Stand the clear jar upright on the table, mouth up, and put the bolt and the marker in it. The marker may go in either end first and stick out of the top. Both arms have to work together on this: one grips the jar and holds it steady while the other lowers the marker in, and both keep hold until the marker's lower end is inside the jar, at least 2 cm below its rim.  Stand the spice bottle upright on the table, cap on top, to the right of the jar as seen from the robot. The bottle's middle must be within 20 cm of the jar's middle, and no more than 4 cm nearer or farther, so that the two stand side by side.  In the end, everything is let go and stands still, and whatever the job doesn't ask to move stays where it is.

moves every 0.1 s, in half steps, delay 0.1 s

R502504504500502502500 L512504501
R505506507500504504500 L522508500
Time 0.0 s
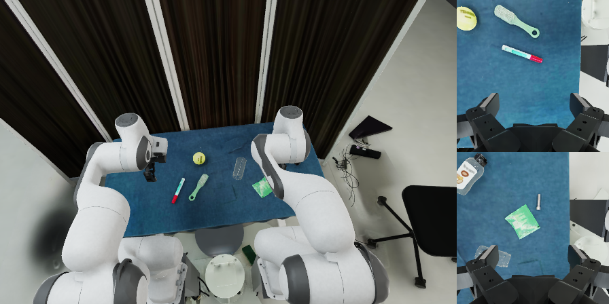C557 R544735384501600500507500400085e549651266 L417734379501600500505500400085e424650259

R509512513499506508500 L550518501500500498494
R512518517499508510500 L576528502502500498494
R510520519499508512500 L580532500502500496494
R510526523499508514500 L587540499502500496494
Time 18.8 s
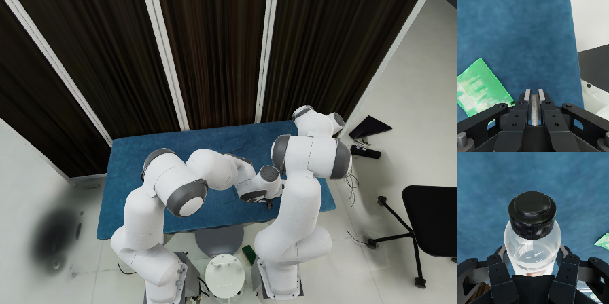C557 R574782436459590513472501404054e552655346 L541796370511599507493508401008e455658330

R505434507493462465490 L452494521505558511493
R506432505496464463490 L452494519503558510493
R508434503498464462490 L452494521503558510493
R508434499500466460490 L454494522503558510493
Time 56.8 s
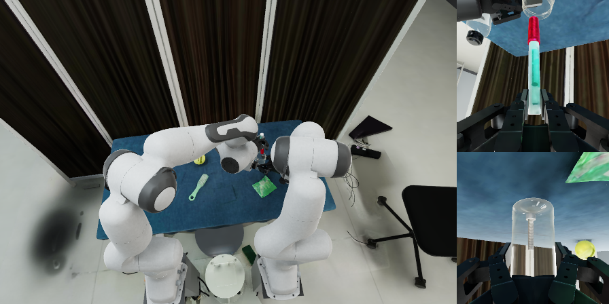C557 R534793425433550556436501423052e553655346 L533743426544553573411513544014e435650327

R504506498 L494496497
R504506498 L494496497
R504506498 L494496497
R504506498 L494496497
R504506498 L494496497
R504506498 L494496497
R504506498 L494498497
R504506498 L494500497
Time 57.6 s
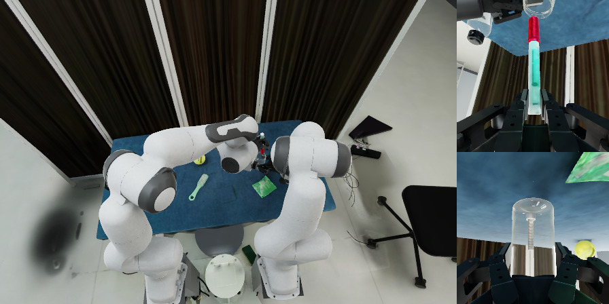C557 R534793425433550556436501423052e553655346 L533742426544552573411513544014e435650327

R504506498 L494502497
R504506498 L496502498
R504506498
R504506498
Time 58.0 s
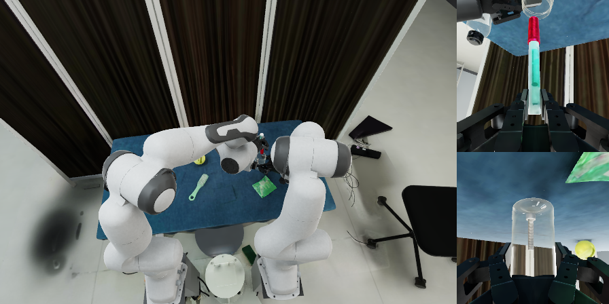C557 R534793425433550556436501423052e553655346 L532742426543552573411512544014e435650326

R504506498
R504506498
R504506498
R504506498 L502512498
R504506498 L502522498
R504506498 L504544496
R504506498 L506560497
R504506498 L512572499500500502490
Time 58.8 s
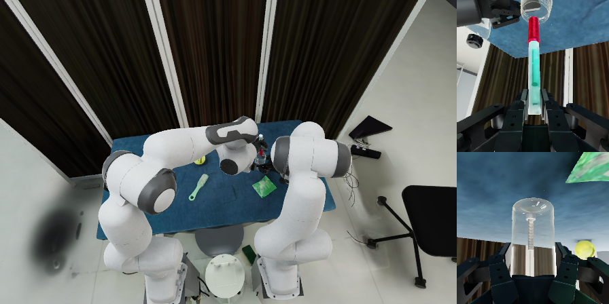C557 R534793425433550556436501423052e553656346 L531745425543553573411512544014e435650327

R504506498 L518580500
R504506498 L526582501
R504506498 L528582501
R504506498 L528580501498502498490
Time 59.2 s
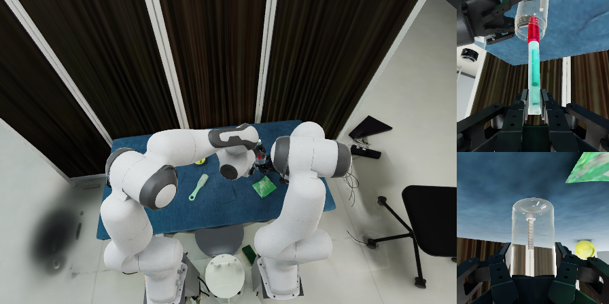C557 R534793425433550556436501423052e553656346 L530754424542554573411511543014e436652330

R504506498 L528572501
R504506498 L526558503
R504506498 L526550503
R504506498 L526540503
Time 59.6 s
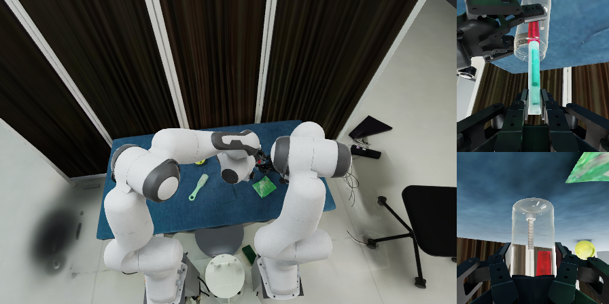C557 R533793425433550556436501423052e553656346 L531763423542555572411512543014e436655336

R504506498 L526536503
R504506498 L526532503
R504506498 L526532503
R504506498 L524532502
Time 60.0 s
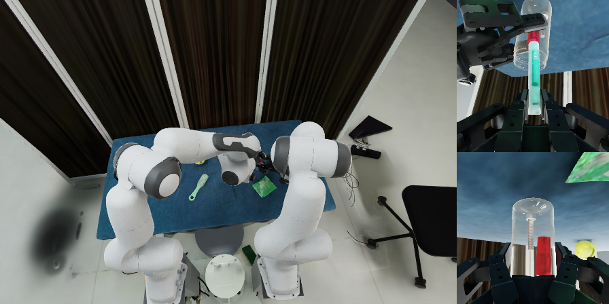C557 R534793425433550556436501423052e553656346 L531767423542555572411512543014e436656338

R504506498 L524532502
R504506498 L524528504
R504506498 L522522504
R504506498 L522516504
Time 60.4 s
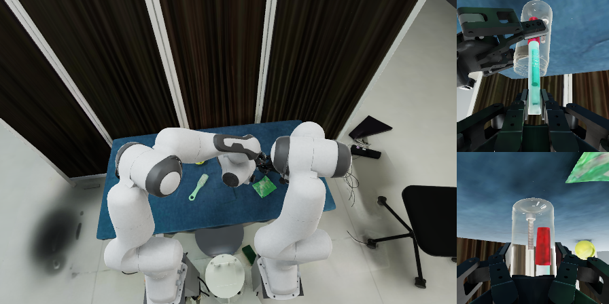C557 R534793425433550556436501423052e553656346 L532769423542555572411512543014e437658340

R504506498 L522512504
R504506498 L522510504
R504506498 L522510504
R504506498 L522512504
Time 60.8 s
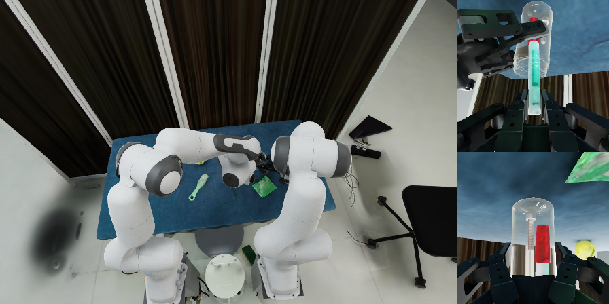C557 R534793425433550556436501423052e553656346 L532770423542555572411512543014e437658341

R504506498 L516510504
R504506498 L511506507
R504506498 L505502507
R504506498 L502498504
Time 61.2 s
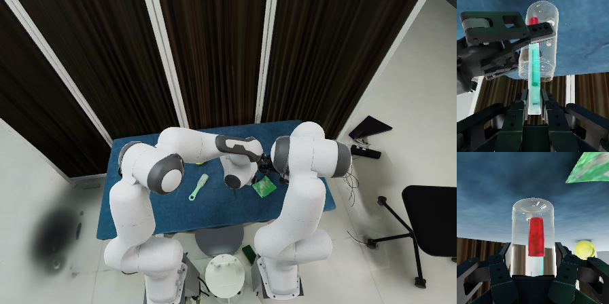C557 R534793425433550556436501423052e553656346 L534771423543554573411512544014e437660343

R504506498
R504506498 L496496500
R504506498 L496496498
R504506498 L496498498
R504506498 L496498498
R504506498 L496498498
R504506498 L496498498
R504506498 L496498498
R504506498 L496498498
R504506498 L496498498
R504506498 L496498498
R504506498 L496498498
R504506498 L496496498
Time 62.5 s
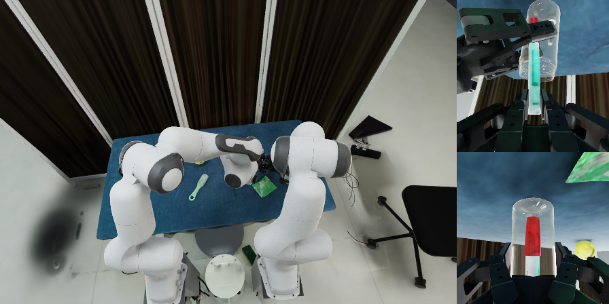C557 R534793425433550556436501423052e553656346 L535771423543554572411513544014e437660343

R504506498 L496496500
R504506498 L496498500
R504506498 L496498500
R504506498 L496500500
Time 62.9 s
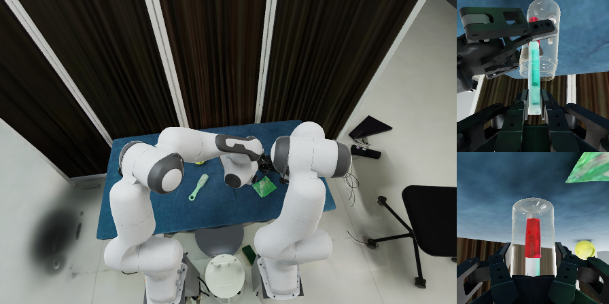C557 R534793425433550556436501423052e553656346 L535771423544554572411512544014e437660343

R504506498 L496502500
R504506498 L496502500
R504506498 L496502500
R504506498
R504506498
R504506498
